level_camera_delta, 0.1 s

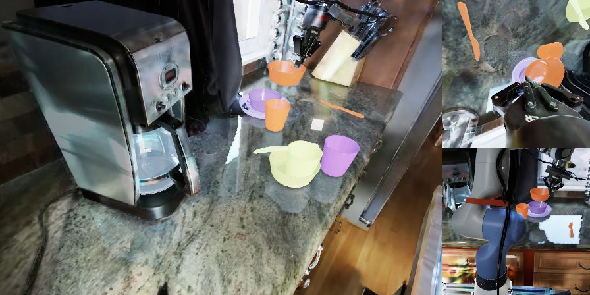R 262 259 816, -23 96 -12, -78 -26 -57, 2. Camera 422, 1 60 80, 100 -1 0

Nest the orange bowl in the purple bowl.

R450538532497501497498
